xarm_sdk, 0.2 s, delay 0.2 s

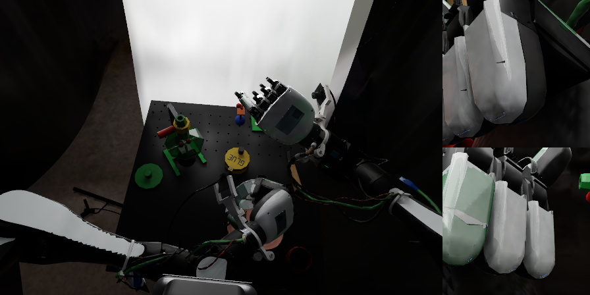R 547 -51 237, 34 78 -53, -1 -56 -83, 30, tips 38 100 70, 40 44 75, 24 75 5, 40 72 -8, 55 71 -20. L 395 -73 90, 52 17 -83, 42 -90 8, 71, tips 15 -120 83, 15 -24 86, 14 -73 18, 31 -74 7, 48 -74 -3. Camera 138 -16 740, 51 3 -86, 7 -100 1
right.set_servo_cartesian([546.6, -50.8, 237.1, -122.5, -10.7, -16.9])
right.set_gripper_position(269)
right.move_thumb(38.2, 99.9, 70.3)
right.move_index(39.6, 44.5, 75.1)
right.move_middle(24.1, 74.7, 5.4)
right.move_ring(39.9, 72.2, -7.8)
right.move_little(55.2, 70.5, -19.6)
left.set_servo_cartesian([395.4, -72.9, 90.1, 174.3, -33.0, 28.3])
left.set_gripper_position(631)
left.move_thumb(14.6, -119.6, 82.7)
left.move_index(15.2, -23.8, 86.1)
left.move_middle(14.3, -73.2, 17.7)
left.move_ring(30.8, -73.5, 7.3)
left.move_little(47.8, -73.7, -2.9)

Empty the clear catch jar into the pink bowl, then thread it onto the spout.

right.set_servo_cartesian([546.6, -51.0, 237.2, -122.5, -10.7, -16.8])
right.set_gripper_position(321)
right.move_thumb(38.2, 99.1, 70.2)
left.set_servo_cartesian([379.2, -82.8, 88.2, 172.4, -50.4, 29.3])
left.set_gripper_position(241)
left.move_thumb(14.5, -119.7, 82.7)
